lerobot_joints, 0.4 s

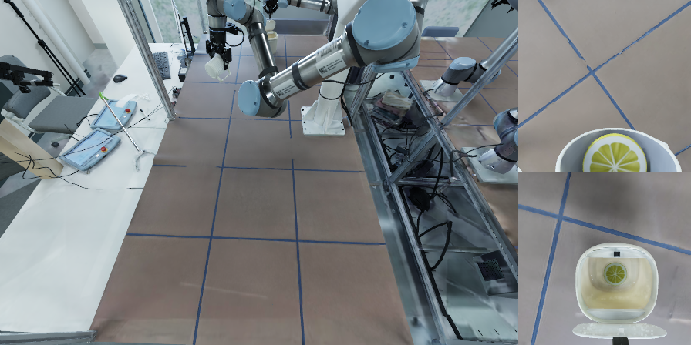R joints 99 -108 109 -95 126 -115, 347 -900 264, 4 -14 -99, 97 25 0, 2. L joints -52 -162 -86 -53 -116 79, 604 70 411, 9 12 -99, -81 59 0, 81. Camera 378 1118 1024, 2 -56 -83, -100 -3 0
{"right_j1.pos": 99.5, "right_j2.pos": -107.9, "right_j3.pos": 108.5, "right_j4.pos": -94.8, "right_j5.pos": 125.9, "right_j6.pos": -114.9, "right_grip.pos": 3, "left_j1.pos": -52.4, "left_j2.pos": -161.7, "left_j3.pos": -85.7, "left_j4.pos": -53.1, "left_j5.pos": -116.2, "left_j6.pos": 78.7, "left_grip.pos": 93}

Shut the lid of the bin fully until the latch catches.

{"right_j1.pos": 100.5, "right_j2.pos": -107.1, "right_j3.pos": 107.1, "right_j4.pos": -94.9, "right_j5.pos": 125.9, "right_j6.pos": -116.1, "right_grip.pos": 2, "left_j1.pos": -52.4, "left_j2.pos": -161.7, "left_j3.pos": -85.7, "left_j4.pos": -53.1, "left_j5.pos": -116.2, "left_j6.pos": 78.7, "left_grip.pos": 76}
